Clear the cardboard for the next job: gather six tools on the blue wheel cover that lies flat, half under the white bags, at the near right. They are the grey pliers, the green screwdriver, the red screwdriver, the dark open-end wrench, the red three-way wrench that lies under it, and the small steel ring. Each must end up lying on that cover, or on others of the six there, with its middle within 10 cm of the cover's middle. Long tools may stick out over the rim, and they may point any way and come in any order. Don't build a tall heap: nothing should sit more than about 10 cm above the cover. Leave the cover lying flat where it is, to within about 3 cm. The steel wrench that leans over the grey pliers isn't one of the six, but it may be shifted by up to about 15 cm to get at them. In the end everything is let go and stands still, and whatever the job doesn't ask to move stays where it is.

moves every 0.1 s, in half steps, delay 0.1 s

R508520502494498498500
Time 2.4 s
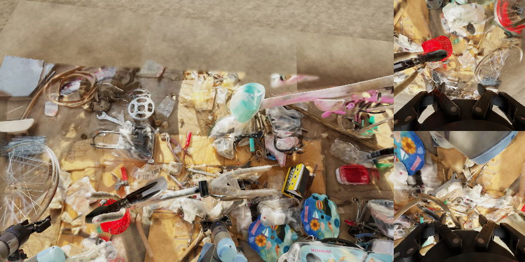C568 R523830260489588545402500478087 L337766254495589545401502484087

R515542504486498496500
R532576504477496492486
R539592502475496491486
R550614499472494488466
R555626496468494489478
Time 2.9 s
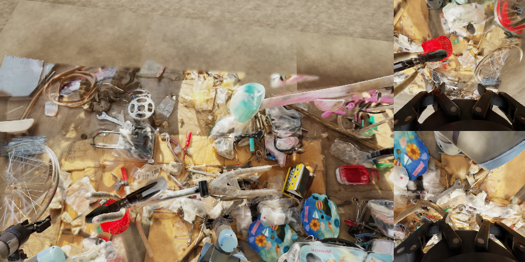C568 R528844260493594533403501475074 L337766254495589545401502484087

R560636493466492487466
R560634491468492489481
R559634487470492488473
R560632483472492490485
R555620479475492491487
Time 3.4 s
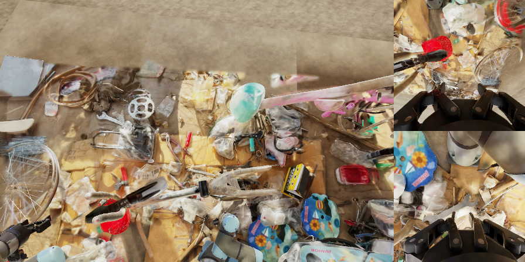C568 R541873258500600509405503469033 L337766254495589545401502484087

R551608478479494492500
R538584481485494494500
R532572482487496494500
R519538491494498498500
R510518494
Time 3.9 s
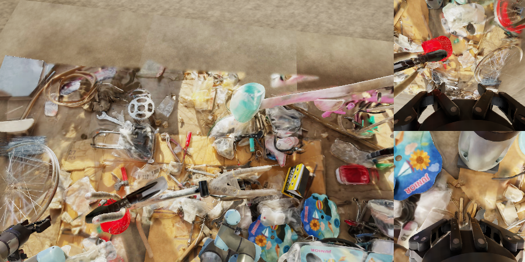C568 R551894254506600495407504464026 L337766254495589545401502484087

hold
hold
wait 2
R498516499498498499500
R498532499496498499500
R500540500
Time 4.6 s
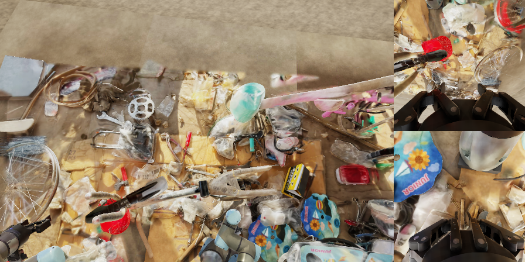C568 R552897254506600495407503464026 L337766254495589545401502484087

R500534500
R501522498
R501514498
R502506501
hold
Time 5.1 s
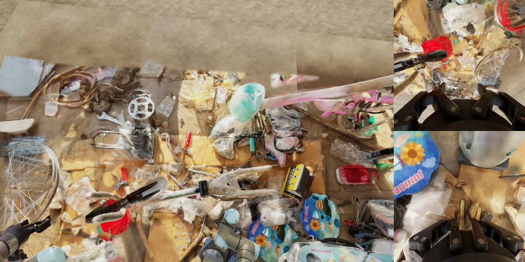C568 R551903254506600493407503464026 L337766254495589545401502484087

hold
hold
hold
R500500500501500498474
R500498500501500498474
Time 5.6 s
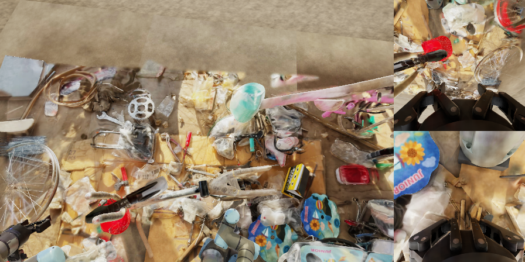C568 R552903254506600493407503464026 L337766254495589545401502484087

R500498500500500500474
R500498500500500500488
R500500500500500500488
R500500500500500500488
hold
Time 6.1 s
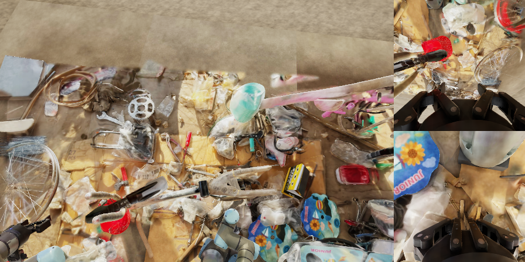C568 R552903254506600493407504464012 L337766254495589545401502484087

hold
hold
hold
R504494485496500499490
R510488470490500497490
R516484463489500495490
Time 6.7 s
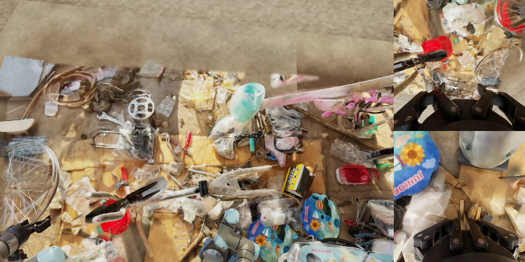C568 R552902252506599492407503464012 L337766254495589545401502484087

R517484467488500497490
R516486469488500497490
R518486470488500497490
R528478464485500494490
R539468456481500495490
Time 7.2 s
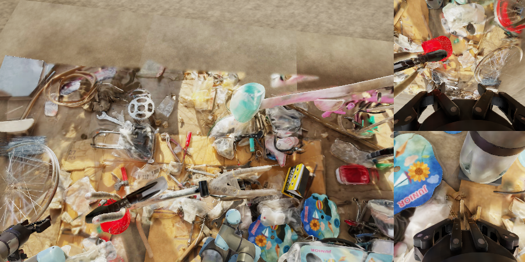C568 R555899244509598482407502463012 L337766254495589545401502484087

R554456444475512493490
R565452436473526493490
R571462442478548490490
R573476451484562490490
R571490465493570488490
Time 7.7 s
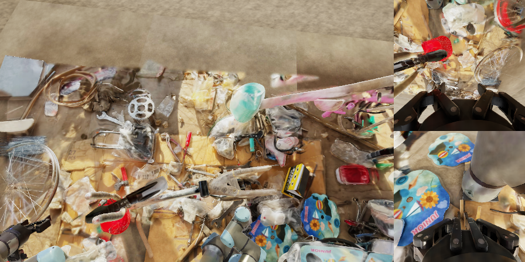C568 R568891232509593463402502482012 L337766254495589545401502484087

R572494472495570488490
R572498480499570487490
R573502482502570486490
R576504485504570485490
R578504488506570485490
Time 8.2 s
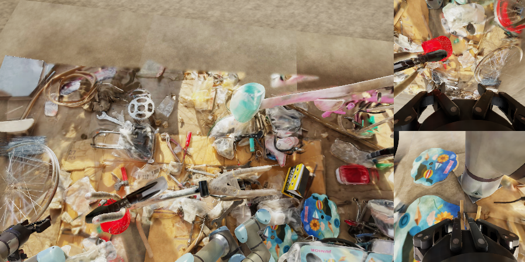C568 R584890226496592460407512536012 L337766254495589545401502484087

R580504494510570486490
R581506499514570487490
R585510508516568488490
R588510511518568486490
R587510517520562487490
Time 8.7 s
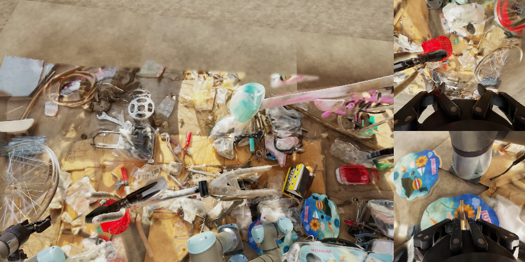C568 R602891226487596474441514580012 L337766254495589545401502484087

R583508516520556487490
R574508524519542491490
R567508528519530493490
R543516524513516497490
R526524513506508500490
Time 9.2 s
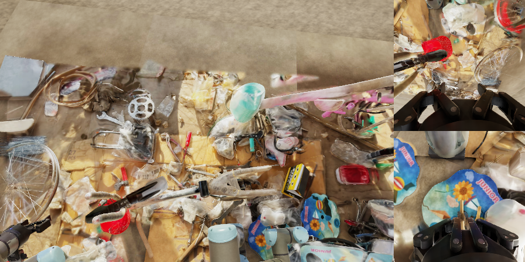C568 R619894231489599493474504596012 L337766254495589545401502484087

R509524505
R503520503
R499512502
R499506502
hold
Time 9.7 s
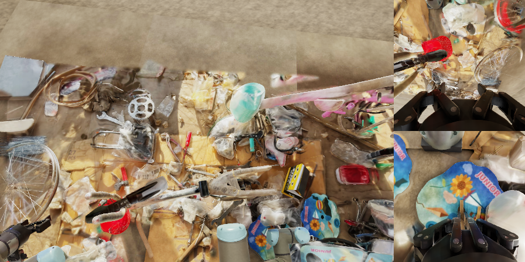C568 R622897232488599494476503597012 L337766254495589545401502484087

hold
hold
R500502500502500501514
R500502500502500501513
R500500500502500501513
R498500499500500500506
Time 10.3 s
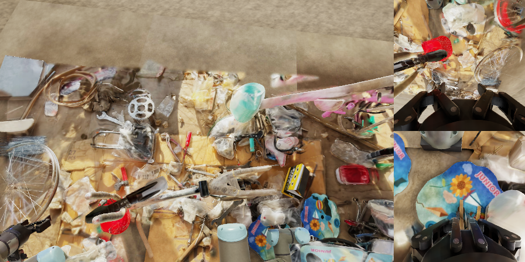C568 R622898232488599495476502597022 L337766254495589545401502484087

hold
hold
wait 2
R497480503
R494458509
R475434531501496511500
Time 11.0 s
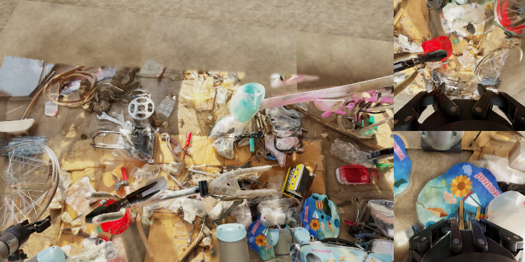C568 R621896233488599495476502597025 L337766254495589545401502484087

R458426549505492520500
R451416582512488532500
R457410600517488536500
R462426628520488541500
R461448639522490541500
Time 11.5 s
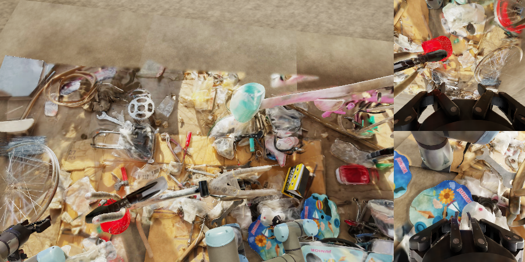C568 R612878248469595501470489595025 L337766254495589545401502484087

R460472649522490541500
R460478651523490539500
R458488650523490537500
R455492652521490537500
R452496649520490534500
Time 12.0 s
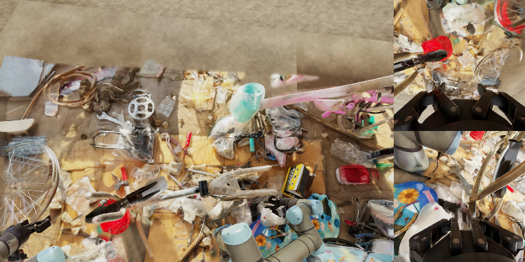C568 R603872281441580513470463588025 L337766254495589545401502484087

R450498648518488532500
R445502645519488528500
R441506646518488526500
R428512638515488521500
R421518632512486518500
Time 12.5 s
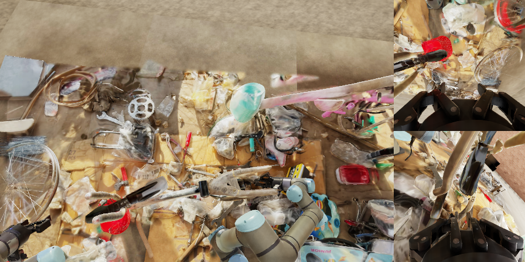C568 R591872314423562518473445579025 L337766254495589545401502484087

R408536614510484515500
R400548604509484515500
R397558574507486512500
R404558557505488512500
R420552522499492510500
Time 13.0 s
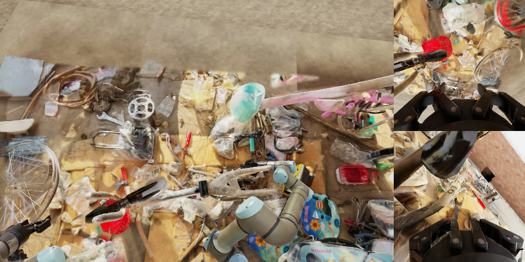C568 R570881337415552512471436571025 L337766254495589545401502484087

R431546504495492511500
R462526494494496507500
R482512497
hold
hold
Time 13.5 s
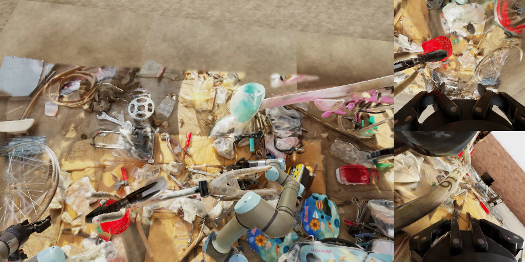C568 R559888339412547508472436571025 L337766254495589545401502484087

hold
R497504497498502501506
R495508495495504503506
R494516490493506504506
R497520489491508504500
R496526491489512503500
R495526495489514501500
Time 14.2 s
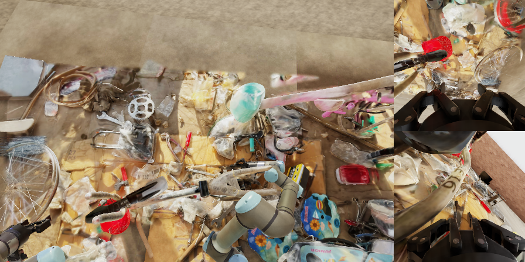C568 R558891337411545509476439575031 L337766254495589545401502484087

R496526501492514500500
R495522505494514500500
R495518509496512499500
R495514509498512499500
R495512509501508498500
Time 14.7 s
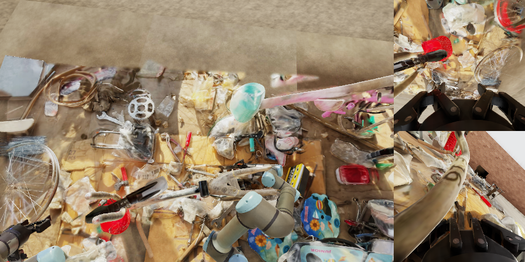C568 R557895338413546516485443581031 L337766254495589545401502484087

R494510509501508498500
R495506509501506498500
R494506509501506498500
R497502505
hold
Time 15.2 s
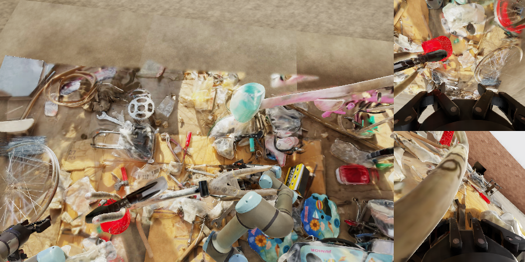C568 R556898339414547521488443581031 L337766254495589545401502484087

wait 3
R499498498
R500498494
R500498494
hold
hold
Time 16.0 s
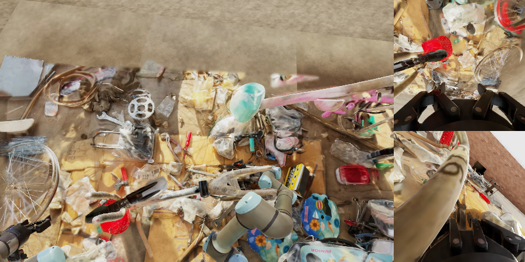C568 R556897339414547521488443581031 L337766254495589545401502484087

hold
R502504501500500500490
R501506502500500500490
R499506504500500500469
R501506504500500500478
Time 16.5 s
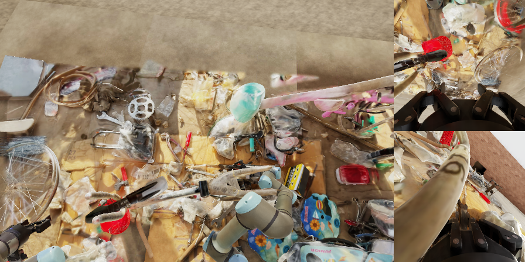C568 R556898339414547521488443581021 L337766254495589545401502484087

R499504504500500500480
R500504500500500500486
R498500499500500500486
R498500499500500500486
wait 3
R500494500
R499482504
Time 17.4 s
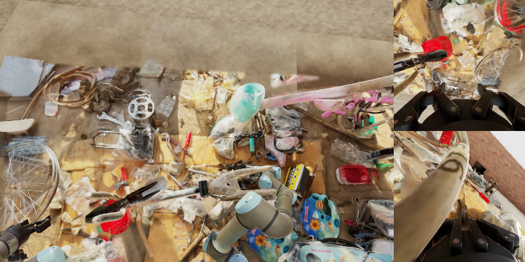C568 R556897339415547522489443581013 L337766254495589545401502484087

R500476506
R500482506500500500489
R501492504500500500492
R499498502500500500494
R501498502501500498494
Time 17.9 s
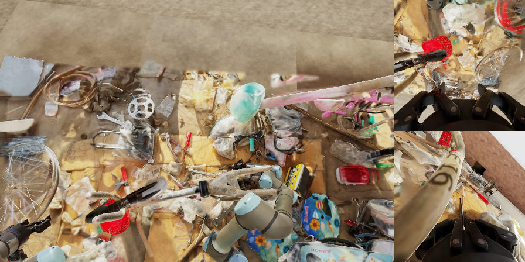C568 R556895340414547521489443581006 L337766254495589545401502484087

R499498502501500498494
hold
hold
hold
hold
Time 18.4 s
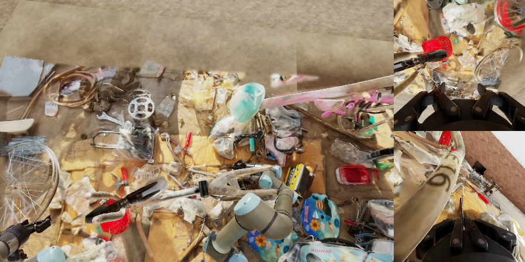C568 R556894340415548521488443581005 L337766254495589545401502484087

R506486508
R513472514502500501495
R535454524509496496495
R551448526517492492495
R579434515520488487495
R589424499521488485495
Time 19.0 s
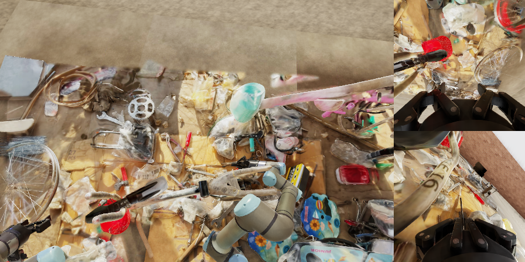C568 R562887343415549521484439577005 L337766254495589545401502484087

R606412476524484481495
R609408465524482480495
R602418451522478479495
R587430445520478480495
R569448442517480484495
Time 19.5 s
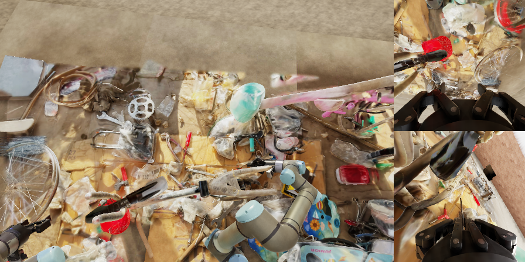C568 R584868337420557519465430562005 L337766254495589545401502484087

R559458443514480485495
R549468439512480485495
R547472434512478485495
R543478424510476484495
R538484419510474486495
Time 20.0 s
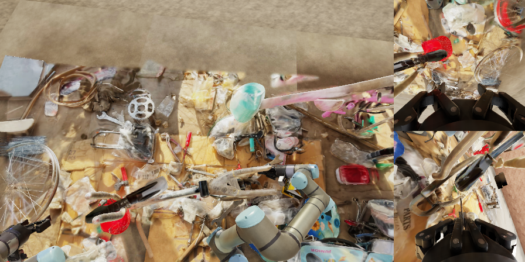C568 R596860323424564512447429547005 L337766254495589545401502484087

R535488406508468484495
R532494397508466486495
R526500393506464485495
R521502398506466487495
R516506393506464487495
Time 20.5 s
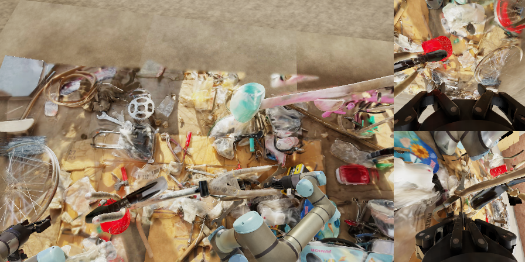C568 R603858301431572498430434527005 L337766254495589545401502484087

R514508386504460486495
R512516369502452486495
R511520358500448484495
R509526364500450485495
R509526380498454485495
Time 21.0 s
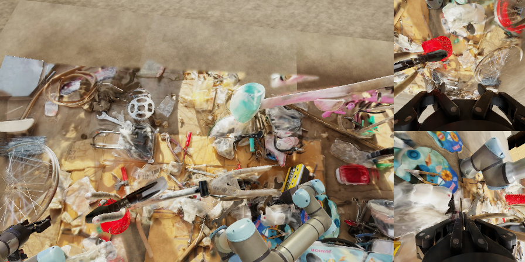C568 R605861273444579477419442499005 L337766254495589545401502484087

R508532392495454486495
R508534390493450486495
R509542382490444483495
R512548379487438480495
R511552383483434479495
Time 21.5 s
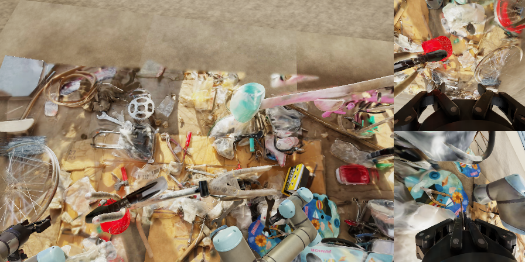C568 R607869247467583455419451468005 L337766254495589545401502484087

R512552393481434478495
R508548407479436478495
R508546417479440478495
R505536435478446482495
R502530447479454484495
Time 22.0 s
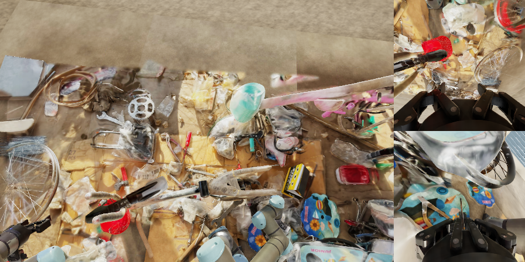C568 R608881225509576436435456438005 L337766254495589545401502484087

R501522465479460484495
R499522473479464484495
R500518484475466485495
R499516487473468485495
R506518491471472484495
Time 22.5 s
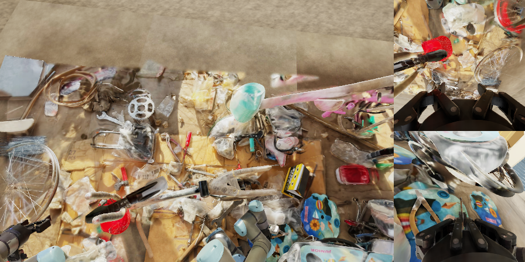C568 R608886217538562431450451429005 L337766254495589545401502484087

R512522493469478484495
R517524492476488489495
R517522492484496492495
R512518493493500496495
R508514494495502497495
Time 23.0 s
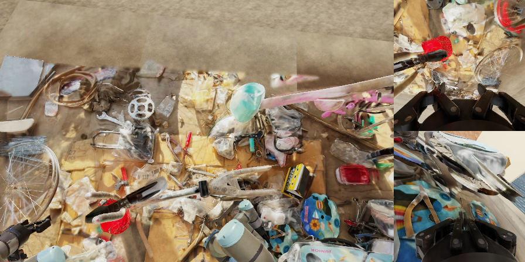C568 R611891216552545427454443432005 L337766254495589545401502484087

R507510496497502497495
R508512494495502497495
R507508496
R504504499
hold
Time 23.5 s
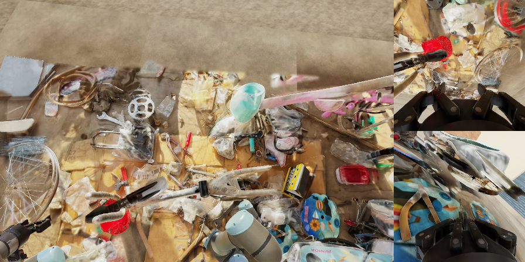C568 R612894215552541425453441435005 L337766254495589545401502484087

hold
hold
hold
R502500501500500500521
R502500501500500500521
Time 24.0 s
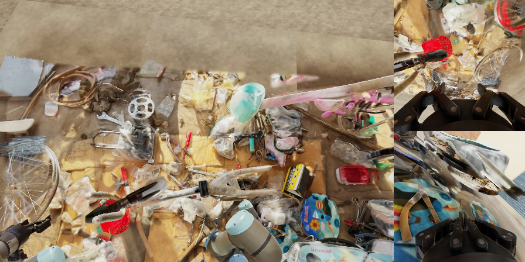C568 R612893215552541425452441435005 L337766254495589545401502484087

R508500500500498500521
R514502502500494500511
R518502501500492500500
R518502501499492502500
R511500499
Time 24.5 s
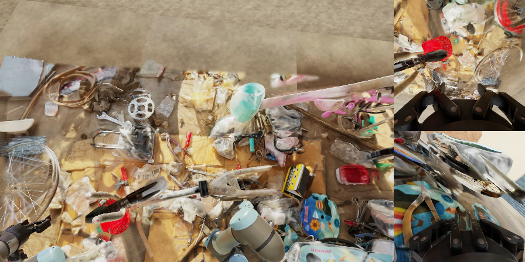C568 R615894215555541427454442433026 L337766254495589545401502484087

R504500499
hold
hold
hold
R498490501502500501500
R497482503
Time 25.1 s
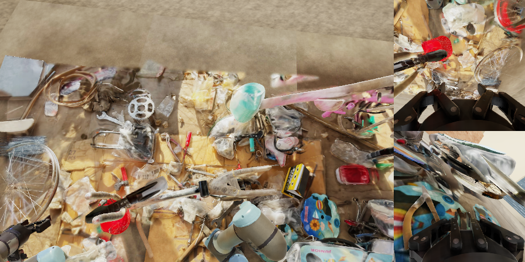C568 R616893215555541428456441432026 L337766254495589545401502484087

R497468505508500502500
R496460507510500503500
R501456511521506508500
R505462514528512510500
R510472525538516514500
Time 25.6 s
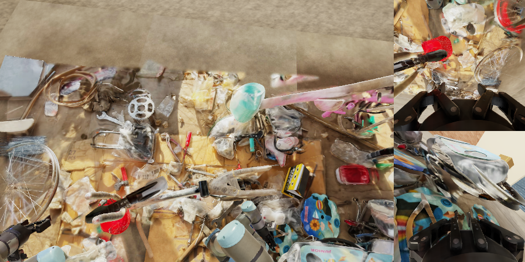C568 R616886217552549431456446428026 L337766254495589545401502484087

R509482536541518517500
R509486550542520520500
R510486556542520520500
R505480574544524522500
R505478584547528525500
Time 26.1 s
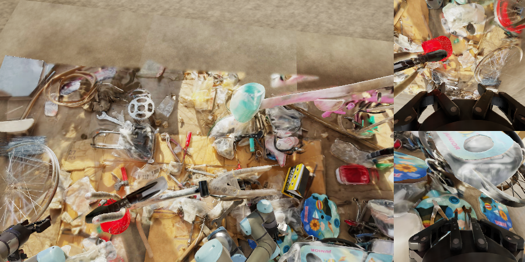C568 R618882227534576444451464421026 L337766254495589545401502484087

R497472603552532528500
R493470612554532529500
R485470626554534531500
R483472634551536532500
R476484645547536535500
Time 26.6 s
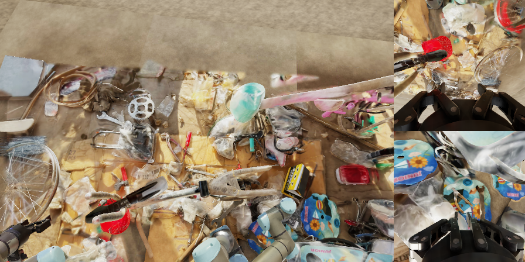C568 R617875251504597475437483424026 L337766254495589545401502484087

R474488650544536537500
R472504652538536537500
R470510651535534538500
R466524650527532538500
R464526650524532535500
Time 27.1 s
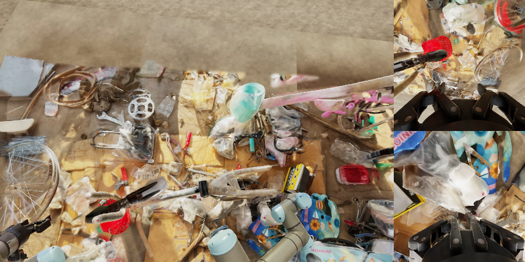C568 R611875285474596510422485439026 L337766254495589545401502484087

R459532646516530533500
R455530645510528532500
R444532640502524530500
R437534636497522526500
R421538624490520520500
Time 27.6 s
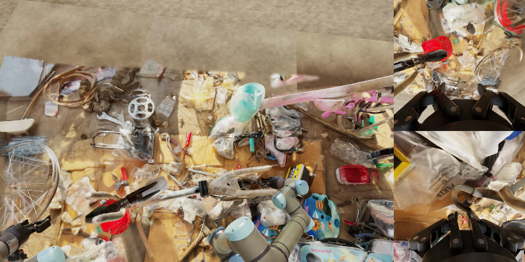C568 R600881317455585526416469456026 L337766254495589545401502484087

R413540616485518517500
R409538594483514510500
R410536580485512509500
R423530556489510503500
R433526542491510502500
